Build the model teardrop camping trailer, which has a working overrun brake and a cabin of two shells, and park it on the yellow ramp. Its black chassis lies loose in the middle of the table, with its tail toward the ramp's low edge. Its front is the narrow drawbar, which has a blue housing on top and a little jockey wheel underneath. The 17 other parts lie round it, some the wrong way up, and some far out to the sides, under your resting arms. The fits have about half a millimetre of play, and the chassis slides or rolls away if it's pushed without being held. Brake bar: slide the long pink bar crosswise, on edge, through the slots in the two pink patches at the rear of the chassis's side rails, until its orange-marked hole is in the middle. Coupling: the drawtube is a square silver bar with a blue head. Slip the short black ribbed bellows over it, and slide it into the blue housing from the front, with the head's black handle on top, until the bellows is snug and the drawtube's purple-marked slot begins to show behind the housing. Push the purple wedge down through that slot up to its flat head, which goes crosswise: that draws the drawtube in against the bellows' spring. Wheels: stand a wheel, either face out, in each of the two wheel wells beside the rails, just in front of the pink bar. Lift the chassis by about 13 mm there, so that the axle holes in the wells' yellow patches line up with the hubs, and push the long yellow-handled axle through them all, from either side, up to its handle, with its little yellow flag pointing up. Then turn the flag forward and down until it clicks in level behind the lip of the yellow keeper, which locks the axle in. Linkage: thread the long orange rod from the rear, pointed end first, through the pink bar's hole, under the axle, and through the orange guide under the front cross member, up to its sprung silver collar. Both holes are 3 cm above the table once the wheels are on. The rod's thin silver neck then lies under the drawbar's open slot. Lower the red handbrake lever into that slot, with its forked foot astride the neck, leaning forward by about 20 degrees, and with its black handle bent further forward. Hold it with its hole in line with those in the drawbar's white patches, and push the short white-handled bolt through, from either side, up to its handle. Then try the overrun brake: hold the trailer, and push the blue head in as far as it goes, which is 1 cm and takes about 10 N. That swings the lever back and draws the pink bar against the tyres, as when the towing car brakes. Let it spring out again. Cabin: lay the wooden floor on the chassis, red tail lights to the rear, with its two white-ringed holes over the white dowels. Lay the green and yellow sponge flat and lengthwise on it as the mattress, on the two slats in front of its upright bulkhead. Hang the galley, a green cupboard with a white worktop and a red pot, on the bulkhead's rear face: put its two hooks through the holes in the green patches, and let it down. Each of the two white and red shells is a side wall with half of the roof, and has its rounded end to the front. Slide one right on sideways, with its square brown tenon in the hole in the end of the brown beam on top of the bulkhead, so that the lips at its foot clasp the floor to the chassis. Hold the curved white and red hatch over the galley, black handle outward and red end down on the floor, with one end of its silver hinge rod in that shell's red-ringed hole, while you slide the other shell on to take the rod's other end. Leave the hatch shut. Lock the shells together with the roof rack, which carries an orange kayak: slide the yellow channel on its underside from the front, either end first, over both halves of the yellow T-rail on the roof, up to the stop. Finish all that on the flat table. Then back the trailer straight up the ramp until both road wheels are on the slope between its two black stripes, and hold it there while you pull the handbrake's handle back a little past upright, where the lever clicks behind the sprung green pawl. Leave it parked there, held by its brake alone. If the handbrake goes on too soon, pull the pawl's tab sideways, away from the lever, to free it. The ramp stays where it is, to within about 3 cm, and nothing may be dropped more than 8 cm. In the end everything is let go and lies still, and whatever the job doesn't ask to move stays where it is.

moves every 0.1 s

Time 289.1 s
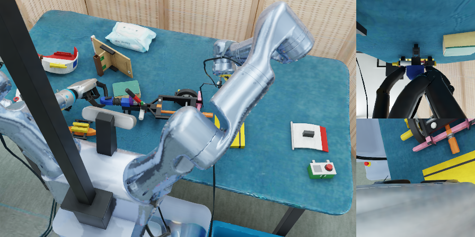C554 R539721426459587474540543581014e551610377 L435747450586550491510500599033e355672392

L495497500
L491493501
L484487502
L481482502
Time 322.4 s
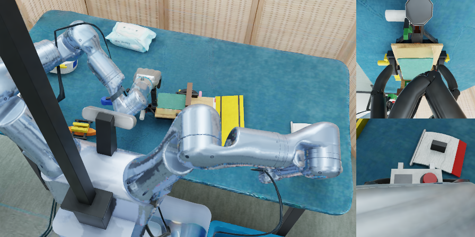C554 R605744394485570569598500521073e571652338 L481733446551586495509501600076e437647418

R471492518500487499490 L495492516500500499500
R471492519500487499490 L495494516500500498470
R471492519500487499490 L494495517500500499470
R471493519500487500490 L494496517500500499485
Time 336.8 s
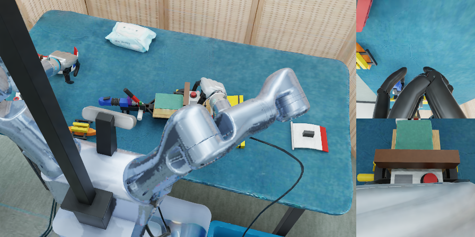C554 R514738443431572506507498600073e560650372 L404739471541591490517503598027e374636424

R504500500 L472499523501502511500
R505500500 L473498524501502510500
R505500500 L472498524501502510500
R504500500 L475498521501502509500
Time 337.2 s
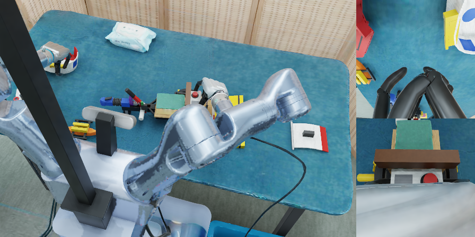C554 R515738443431572506507498600073e561650371 L393739480528596490520504598027e374633424

R502500500501500500520 L476498520501502509500
R501500500501500500520 L474498522501502510500
R501500500500500500517 L480498517501501507500
R502496499500500501505 L482499515501501507500e497502499
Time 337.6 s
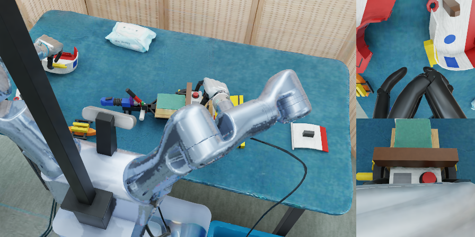C554 R516738444431572507508497600080e561650371 L384738487515598491522505597027e375632425

R504493499 L481500516500502508500e497503499
R504492499 L482499516501501506500
R501495499 L490500508500501503500
R502494499 L491501506500501503500
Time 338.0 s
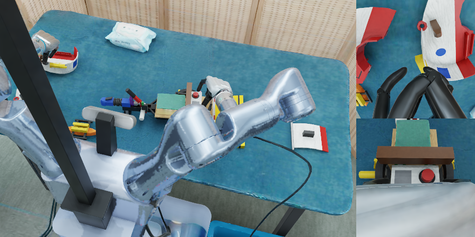C554 R518736443431572507508497600080e562647370 L378738492508599491523507597027e374633424

R503492499 L490501507500501504500
R504491499 L490500508500501504500
R502493499 L493500506
R501494499 L494500505500500502500
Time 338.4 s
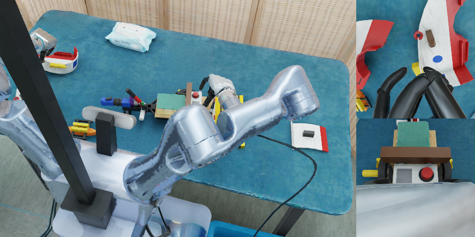C554 R520733443431572507508497600080e563645369 L375738495503600491524508597027e374634425

R501494499 L494500504501500502500
R501495499 L495500504501500502500
R501495499 L494500505500501502500
R500495499 L495500504500501502500
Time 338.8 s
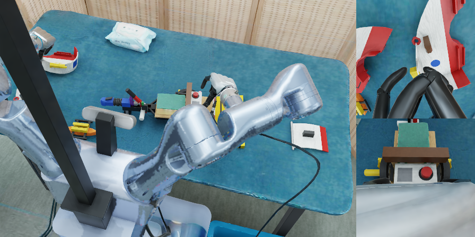C554 R521731443431572507508497600080e564643368 L373738496501600492524508597027e375634425

R499497500 L497500502
R498499500
R498499500
R498499500
R498499500
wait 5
L501509499
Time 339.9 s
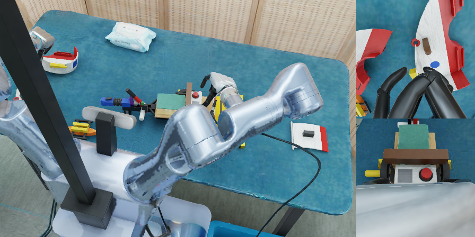C554 R521731443430571507508497600080e564642368 L372738497500600492525508597027e375635425

L501518499
L501519498
L500512499
L500509500
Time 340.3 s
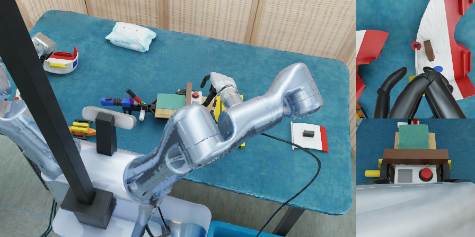C554 R521731443430571507508497600080e564642368 L372745496500600492525508597027e375641425

L501508500
L501506500500499500485
L501504501500499500485
L501503501500500500495
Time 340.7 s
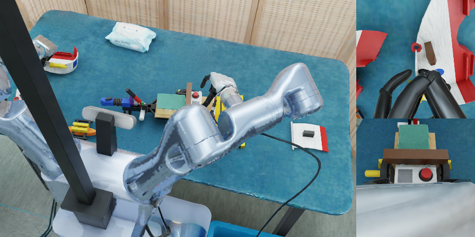C554 R521731443430571507508497600080e564642368 L372747496500600492524508597010e376643425

L501504500
L501503500500500500490
L501501500500500500490
hold
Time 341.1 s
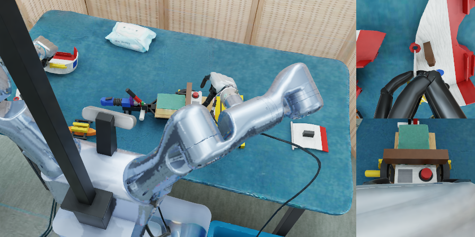C554 R521731443430571507508497600080e564642368 L372748496500600491524508597002e376644425

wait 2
L500494500
L500488500
L499475502
L500466503
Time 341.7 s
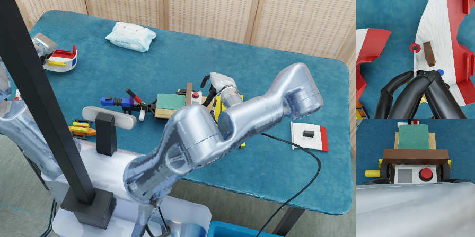C554 R521731443430571507508497600081e564642368 L372742495500600491524509597002e375639425

L500476503
L500491502e494494497
Le495501498
hold
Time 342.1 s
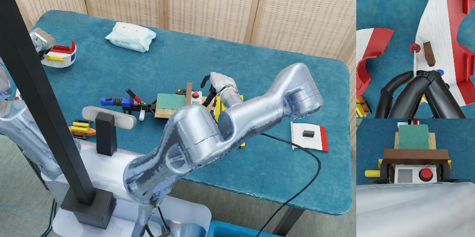C554 R521731443430571507508497600081e564642368 L372738496499600491525509597002e374635424

L499498501
L499498501
hold
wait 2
L513497497502506505500
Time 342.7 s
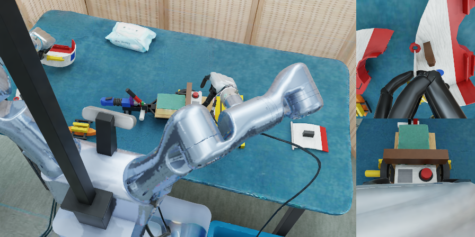C554 R521731443430571507508497600081e564642368 L372738496498600492525508596002e374635425

L525495494504512510500
L534495493504515512500
L532494493504515512500
L532493493504515512500
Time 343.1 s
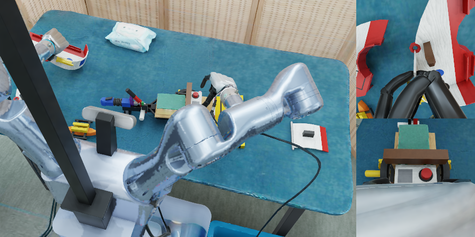C554 R521731443430571507508497600081e564642368 L384735493480598500543509590002e380635427

L532494493504515512500
L533495492504515512500
L532494492504515512500
L532494492504515512500e513506503
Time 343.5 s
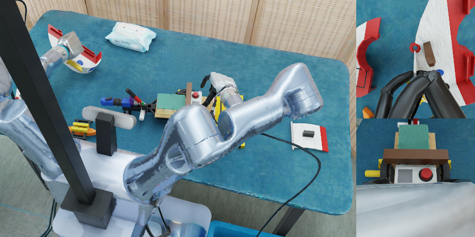C554 R521731443430571507508497600081e564642368 L397732490463592511559514579002e387636429

L532494493504514512500e513506503
L533495492504514511500
L533494492504515512500
L532494492504515512500
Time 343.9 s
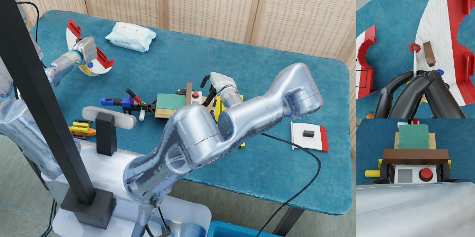C554 R521731443430571507508497600081e564642368 L408730488452585524570520568002e393638430

L532494492504515512500
L532495492504515512500
L532495492504515512500
L532494492504515512500
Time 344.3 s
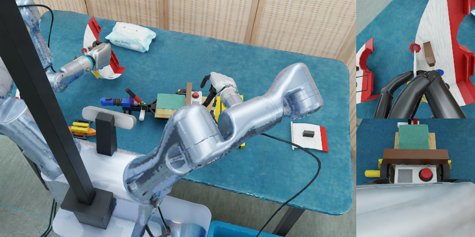C554 R521731443430571507508497600081e564642368 L422727485444572541579532552002e403639430

L532494492504515513500
L532494492504515513500
L532494492503514512500e516497498
L531495492503514512500e514495498
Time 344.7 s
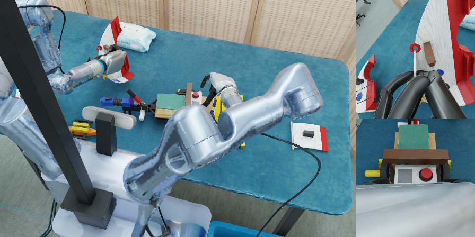C554 R521731443430571507508497600081e564642368 L434724482442558557581544537002e411637430

L531495492503514512500
R498485502500500499500 L530495492504514512500
R497471505500500497500 L528496492503514511500
R497472507 L519498495502509508500
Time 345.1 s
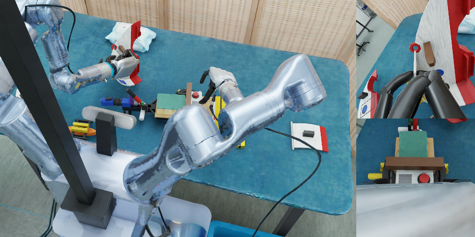C554 R520724444432573507507497600081e563635369 L446722479446546570579556525002e418634428

R496473508500501498460 L517497496502508507500
R495470509499501496460 L519497495502510508500
R493466511500500496463 L520496495503510508500
R493467513500500496485 L520496495503510509500
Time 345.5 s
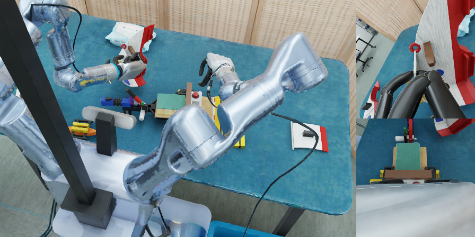C554 R518712447436576507508498600030e560623372 L453720478451538579575563517002e423632426

R492468515499500495494 L521496494503510509500
R490469515499500495500 L521496495502510508500
R489471517499501493500 L520497495502509508500e508492495
R488473518499501492500 L519496496503510509500
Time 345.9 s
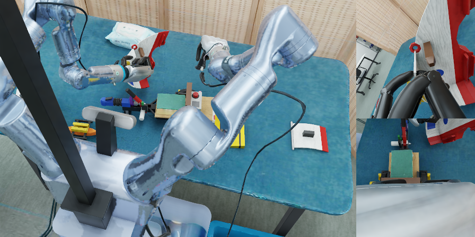C554 R514700454443582506508499600026e551610376 L461719475459529586569572509002e428628424

R486471521500501493500 L520495496503509508500
R492482513500501496500 L513496498502506505500
R491486517499501494500 L513497498502506505500
R488488523498501490500 L516496498502508507500
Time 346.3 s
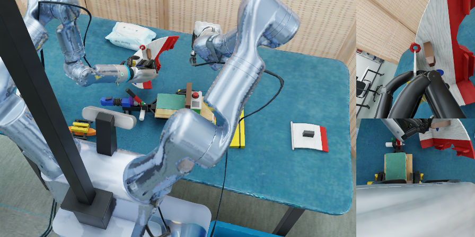C554 R510693461452587506509499600026e541602380 L467718474465523591563578504002e431625422

R480481530499500489500 L521494497503510508500
R487490517499500494500 L513496499502506505500
R487502518499501494500 L513497498502506505500
R488513523498502490500 L516496497503508507500
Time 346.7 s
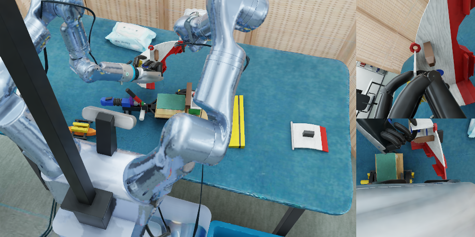C554 R505691470463593504510499600026e527600385 L474717472474518595556583500002e435622419

R481513525499501491500 L519494497503509507500
R487509517500501494500 L513496498502506505500
R494512510500500496500 L511496499502505505500
R498514507 L510497499502505505500
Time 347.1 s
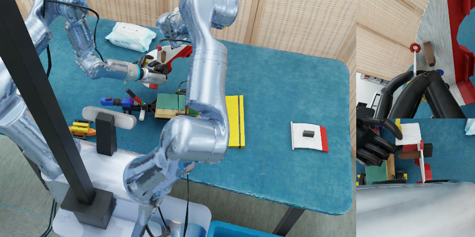C554 R500695476471595504510499599026e516604391 L479715471481514597549587497002e437620416

R499515505499500498500 L510497499502504504500
R499512504 L508498500501504503500
R499510503500501498500 L507498500501503503500e499498500
R499508503 L505498500501502502500
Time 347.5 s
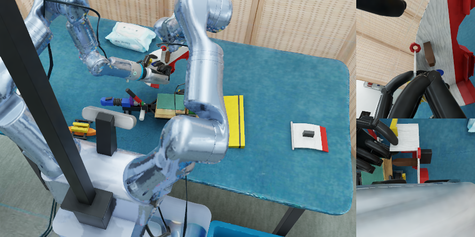C554 R499700477473596504510499599026e514608394 L482715471486511598544590496002e438618415

R499506503 L504499500501501501500
R500506503 L504499500501502502500
R500507503500500499500 L505499500501503502500
R500506502 L504498500
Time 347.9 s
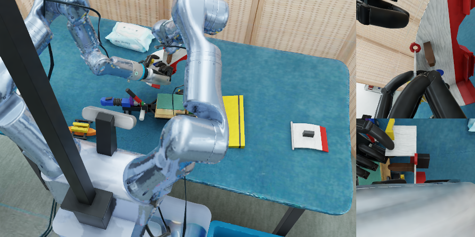C554 R498703478473596504510499599026e513611395 L484714470488511599542590495002e439618415

R500503501 L502498501
hold
R502500501
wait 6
R499506501
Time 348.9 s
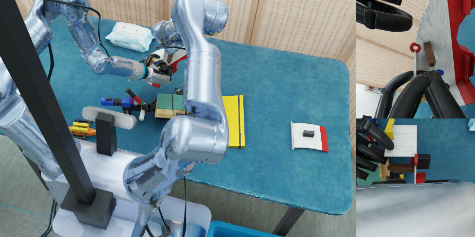C554 R499703479474596504511499599026e513612395 L484714470488510599542590496002e439617415

R498512501
R498511499
R498508499
R498507501
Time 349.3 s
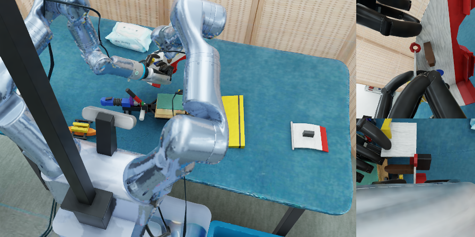C554 R498707479474596504511499599026e512615396 L484714470488510599542590496002e439617415

R498505500
R498504500
R497505500
R497505500
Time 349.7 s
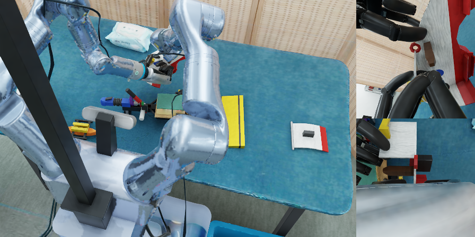C554 R498709479474596504511499599026e512616397 L484714470488510599542590496002e439618415

R498503500500501500485
R498503500500501500485
R497504500500500500495
R497503500
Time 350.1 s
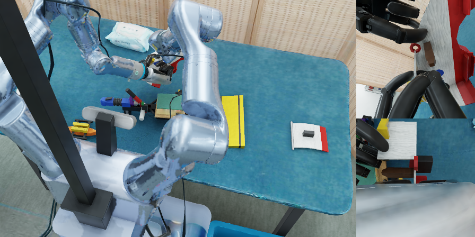C554 R497711479474597504511499599011e511618397 L484714470488510599542590496002e439618415

R498502500500500501490
R499501500500500501490
hold
hold
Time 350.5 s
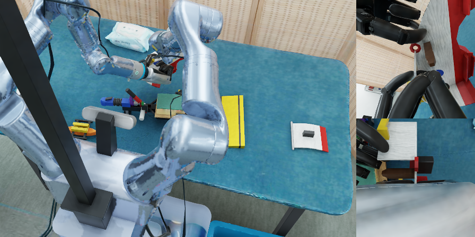C554 R497711479474596504511499599002e511618398 L484714471488510599542591496002e439618415

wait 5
L500500500500500500516
L500500500500500500516
L500500500500500500509
hold
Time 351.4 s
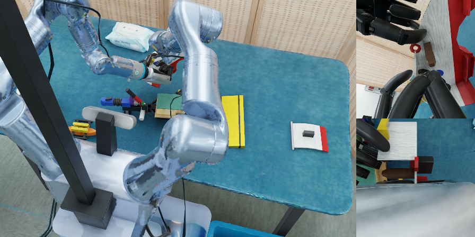C554 R497711479474596504511499599002e511618398 L484714471488510599542590496009e439617414

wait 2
L501499495
L501498490
L501497488
L500497490
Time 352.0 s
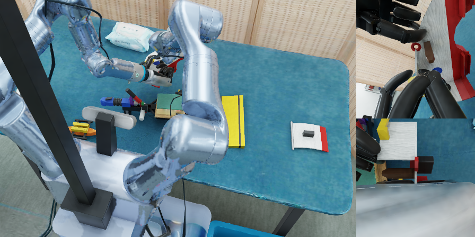C554 R497711479473596504511499599002e511618398 L485713467489510599542590496009e441616413

L501497492
L500497493
L501496494
L500496494
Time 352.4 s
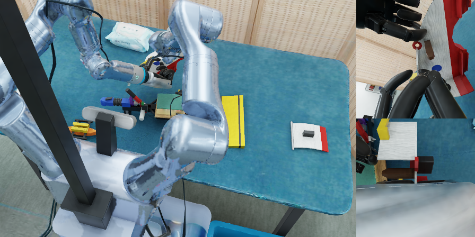C554 R497711479473596504511499599002e511618398 L485712464489510599542591496009e442615411

L501496495
L500498497
hold
hold
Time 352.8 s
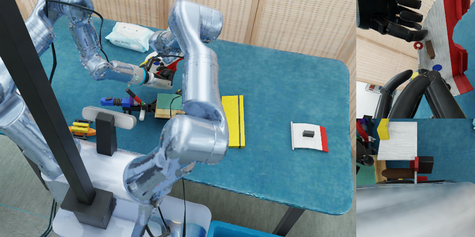C554 R497711479473596504511499599002e511618398 L485711463489510599542591496009e442614410

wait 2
L504502494494497496500
L508504488489494491500
L510505485487492489527
L510506485487492488527
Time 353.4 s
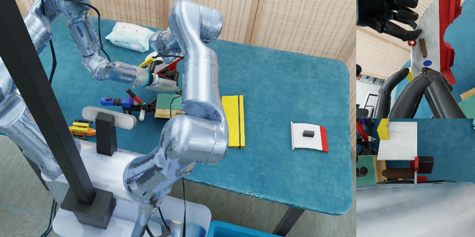C554 R497711479473596504511499599002e511618398 L488713458482526595554583487026e440614412

L510506485487492488515
L509506486487492489500
L509505486487493489500
L509505486487492488500e485509514
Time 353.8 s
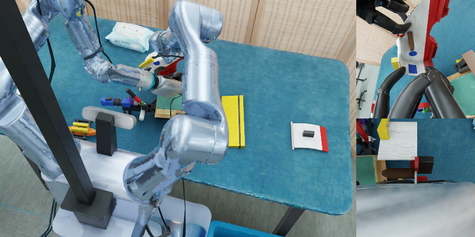C554 R497711479473596504511499599002e511618398 L493715452478546586569570480032e435617417

L509505486487492488500
L509506485486492488500
R506502498500500507500 L510506485486493489500
R512504495501500514500 L510506485486492489500
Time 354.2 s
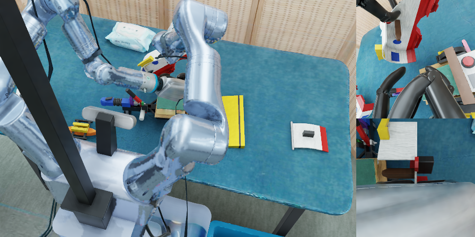C554 R498711479466594505511499599002e516619397 L497717446479565573582553476032e430621421

R520508493501500516500 L510506485487492489500
R519511493501499517500 L510506485487492489500
R518513493502499517500 L510506485487492488500
R518515493502499517500 L510506486487492488500
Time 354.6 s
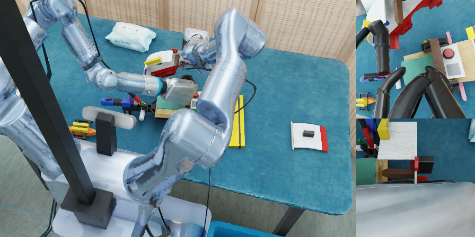C554 R504715476444582506510499599002e536627392 L501719440484581556591534478032e427629424

R517517493501499517500 L509506486487492489500
R518518493501499517500 L510505486487492488500
R516520493501499516500 L509505486488493489500e488528505
R515519494501499514500 L508506488490494491500
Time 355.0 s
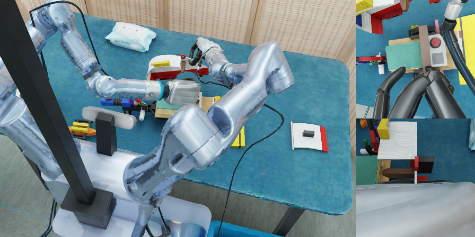C554 R510722474425566507509500600002e552644382 L505721434492591540597516483032e423638426

R511516495501500511500 L506504492492495493500
R509513496501500508500 L505503494493496494500
R506511497500500507500 L504502495495496495500
R506510498500500505500 L503503496496497496500
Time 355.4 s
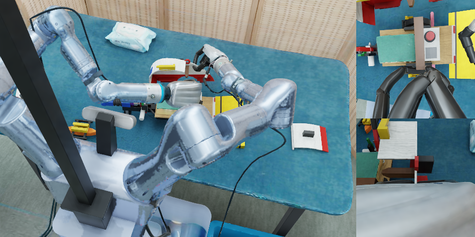C554 R514726473418557507508500600002e556661371 L507722431498595532599507488032e422643427

R505508498500500504500 L502502496496498497500
R504508498500501505500 L502502498497498498500
R504506498500501506500 L502502496497498497500
R502505498499501508500 L502502496497498497500
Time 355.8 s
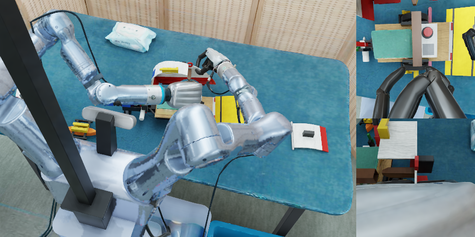C554 R516730472416554506507500600002e550677364 L508722430500596528600502490032e421646426

R501503499500501506500 L501502498497498498500
R499501500500501504500
hold
hold
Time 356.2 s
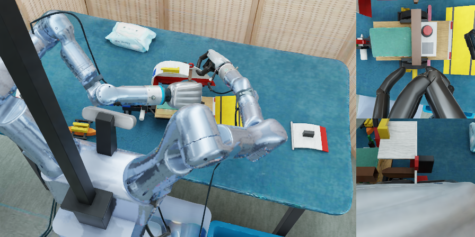C554 R516730472414551507508500600002e547680363 L508723430501597526600501492033e421647426

hold
hold
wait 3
L501508503
L502515505
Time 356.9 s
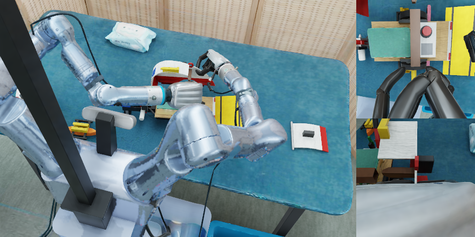C554 R516730472414551507508500600002e547680363 L508724430502597525600500492033e420648426

L500514504
L500510502
L500509503
L499510503
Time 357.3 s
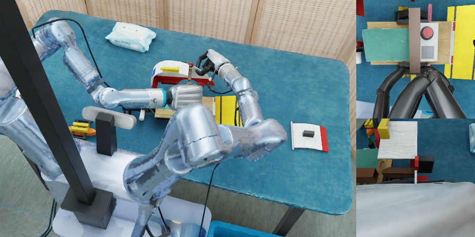C554 R516730472414551507508500600002e547680363 L509729432502597525600500492033e420652425

L499509502
L499506501
L499504501500500500488
L499504501500500500488
